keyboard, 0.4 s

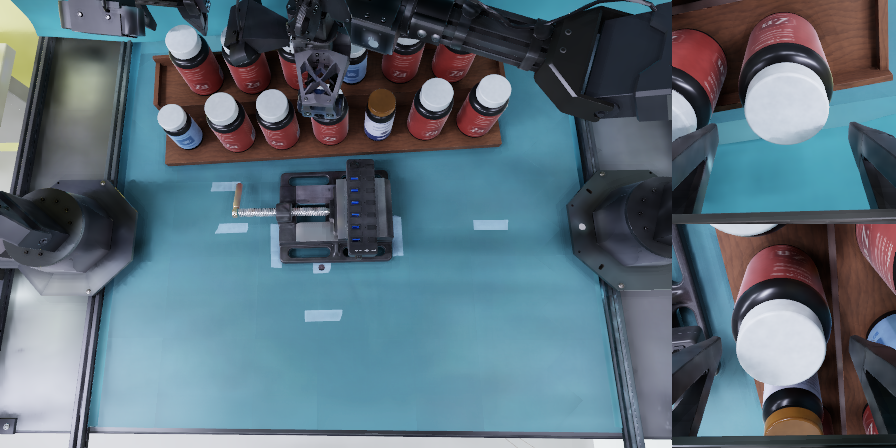R -31 540 329, 0 100 0, 9 0 100, 70. L -245 483 406, 1 100 1, -99 1 14, 70. Camera 676, -3 97 22, 100 3 0

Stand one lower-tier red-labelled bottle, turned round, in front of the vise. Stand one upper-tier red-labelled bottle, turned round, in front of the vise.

R> a1 L> f9
